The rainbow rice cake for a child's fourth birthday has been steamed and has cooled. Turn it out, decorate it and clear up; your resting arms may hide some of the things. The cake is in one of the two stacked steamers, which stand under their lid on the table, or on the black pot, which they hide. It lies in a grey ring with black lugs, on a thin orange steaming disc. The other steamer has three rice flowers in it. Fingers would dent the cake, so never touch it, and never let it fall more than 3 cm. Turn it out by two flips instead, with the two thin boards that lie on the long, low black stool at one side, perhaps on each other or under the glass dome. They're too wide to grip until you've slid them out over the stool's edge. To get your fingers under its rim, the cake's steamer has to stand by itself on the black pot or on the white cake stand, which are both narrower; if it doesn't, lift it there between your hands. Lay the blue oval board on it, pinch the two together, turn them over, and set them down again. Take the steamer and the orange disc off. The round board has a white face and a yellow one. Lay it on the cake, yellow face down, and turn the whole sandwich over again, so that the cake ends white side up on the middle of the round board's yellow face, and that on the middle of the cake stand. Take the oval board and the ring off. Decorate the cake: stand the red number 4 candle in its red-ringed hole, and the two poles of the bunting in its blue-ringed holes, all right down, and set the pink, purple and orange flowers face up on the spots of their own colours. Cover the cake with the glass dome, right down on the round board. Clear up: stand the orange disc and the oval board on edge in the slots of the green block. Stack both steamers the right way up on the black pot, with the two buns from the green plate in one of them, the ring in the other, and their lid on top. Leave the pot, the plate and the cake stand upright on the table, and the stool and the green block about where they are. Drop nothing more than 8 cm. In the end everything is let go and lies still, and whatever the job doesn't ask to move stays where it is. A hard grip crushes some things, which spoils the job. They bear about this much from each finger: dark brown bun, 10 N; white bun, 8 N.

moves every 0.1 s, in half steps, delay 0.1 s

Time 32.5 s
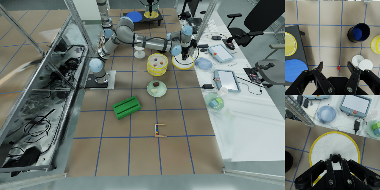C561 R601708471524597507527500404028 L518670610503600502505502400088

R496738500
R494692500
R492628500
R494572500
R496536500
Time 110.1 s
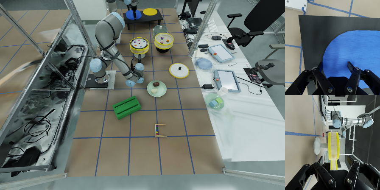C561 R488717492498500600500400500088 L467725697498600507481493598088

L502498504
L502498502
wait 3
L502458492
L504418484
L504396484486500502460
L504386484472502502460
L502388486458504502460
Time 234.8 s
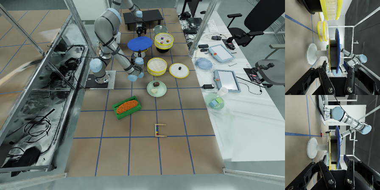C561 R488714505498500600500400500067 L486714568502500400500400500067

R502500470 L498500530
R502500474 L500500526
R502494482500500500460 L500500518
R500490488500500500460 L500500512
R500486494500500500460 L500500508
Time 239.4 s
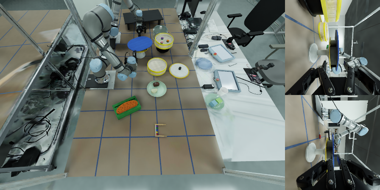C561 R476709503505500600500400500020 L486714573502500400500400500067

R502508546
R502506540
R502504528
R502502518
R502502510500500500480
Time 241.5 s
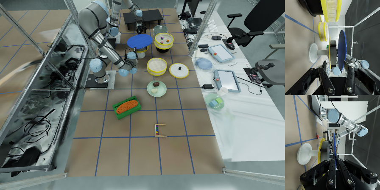C561 R476701507503501600498400501006 L486714573502500400500400500067

R486438418478470476495
R485442414476468476495
R485442412472464478495
R485444410470464478495
R485444410468462480495
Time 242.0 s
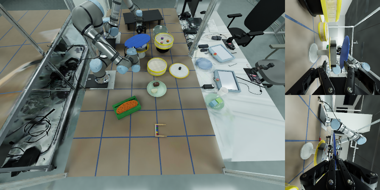C561 R474691495488513598484402511006 L486714573502500400500400500067

R485444410466460480495
R485444410462458480495
R485444410460456480495
R485444408458456482495
R485444408458456482495
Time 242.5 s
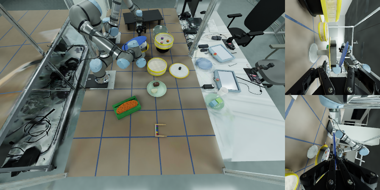C561 R472683482470532590471407524006 L486714573502500400500400500067

R487442408456456482495
R487442408454456482495
R487442408452456482495
R487442408452456482495
R487442408450458482495
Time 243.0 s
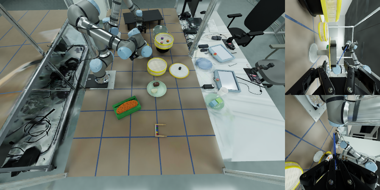C561 R470675468455555571455418535006 L486714573502500400500400500067

R487442408448458482495
R489442408446460482495
R489442408446462482495
R489442406446464480495
R489440406444466480495
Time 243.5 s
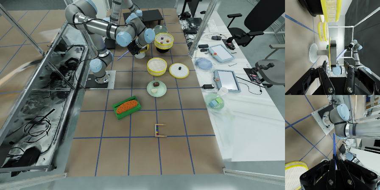C561 R468666454449574543440433544006 L486714573502500400500400500067

R494454428458474484495
R496468452470482490495
R498480472484490494495
R500490486492496496495
R500494494
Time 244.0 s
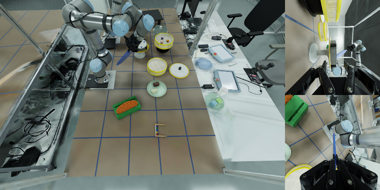C561 R467660445450584520430447548006 L486714573502500400500400500067

R500496498
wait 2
R506504478494502498495
R516516418482508494495
R525532330464518490495
R520542234442530486495
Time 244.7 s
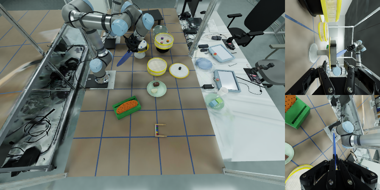C561 R468660441452586517429450550006 L486714573502500400500400500067

R515538266450526488495
R492532210436536490495
R487520284452528494495
R458512238440536496495
R430502220434542498495
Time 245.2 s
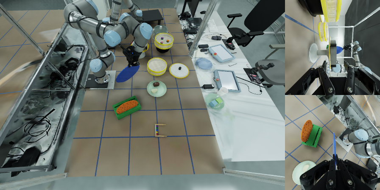C561 R470666404459591499436472572006 L486714573502500400500400500067

R437498272446534500495
R421490282448534502495
R427488332458528502495
R443490382470520502495
R462494426482514502495
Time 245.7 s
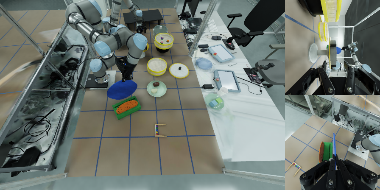C561 R460665370457588481450495587006 L486714573502500400500400500067

R478498462490508502495
R488500482
R494502492
R498502496
R498504498
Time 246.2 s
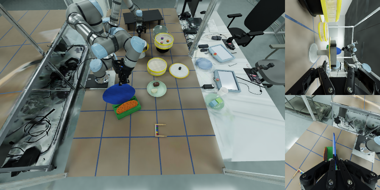C561 R457664363456587477454500589006 L486714573502500400500400500067

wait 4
R500510498502500502495
R500516496504500502495
R500520496
R500522496
R502524498
R502524500
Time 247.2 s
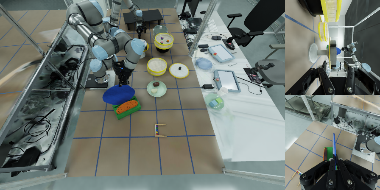C561 R456666362455586478455499589006 L486714573502500400500400500067

R502524500
R500524500
R500530500
R500536500
R500542500
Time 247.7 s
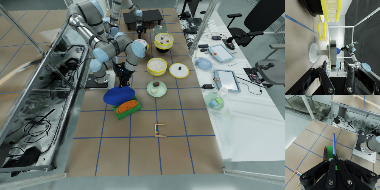C561 R456670362455586478455499589006 L486714573502500400500400500067

R502546500
R502548502
R502548502
R502540502
R502536502
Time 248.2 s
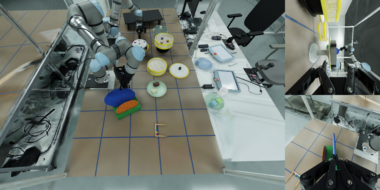C561 R456677362455586478455498589006 L486714573502500400500400500067

R502532502
R502522502
R502514502
R502508502500500500524
R502504500500500500524
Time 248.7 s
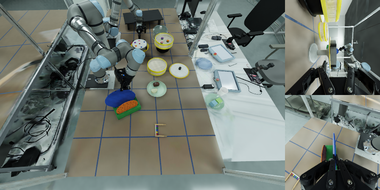C561 R456681362455586478455498589006 L486714573502500400500400500067

R502502500500500500524
R500502500500500500524
R500502500500500500511
R500500502
hold
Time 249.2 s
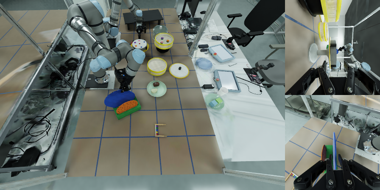C561 R456681362455586478455499589030 L486714573502500400500400500067

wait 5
R516460508
R532418514
R532420514
R526436510
R516464506
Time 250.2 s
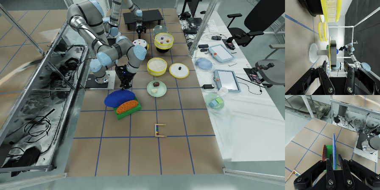C561 R459675363455586478455499589030 L486714573502500400500400500067

R510482502
R506492500
R504498500
hold
hold
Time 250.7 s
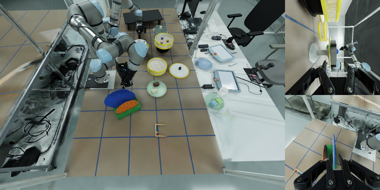C561 R460671364455586478455499589030 L486714573502500400500400500067

L514474528508506488462
L530448556514512474462
L545424584522518462462
L553406602526522454490
L557398612530526450478
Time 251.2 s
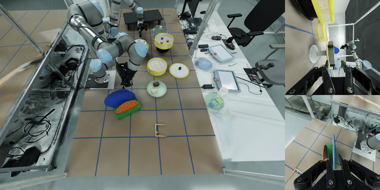C561 R460671364455586478455498589030 L489709578498504400491400496043

L559394616532530450494
L545418588526522462500
L530442560518516474500
L516466534510508486500
L508482518506504492500
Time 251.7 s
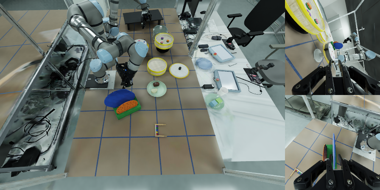C561 R461671364455586478455498589030 L496696592488519403468406485029

L504492510
L502496506
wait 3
L496502494502504498500
L486512480508518490500
L468526458518536476500
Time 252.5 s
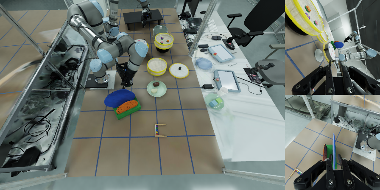C561 R461671364455586478455499589030 L497694594487522403465408484029

L452544438528558460500
L440560424540580444500
L438574418550600430500
L448580420556616418500
L468580424561626406500
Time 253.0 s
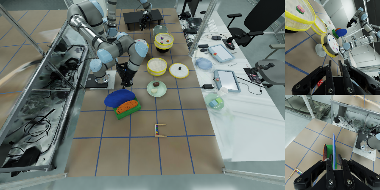C561 R461671364455586478455499589030 L490701585465542417441421485029

L496568426563630398500
L528546426563630394500
L554518418561624392500
L573488410555614394500
L581460402549602400500
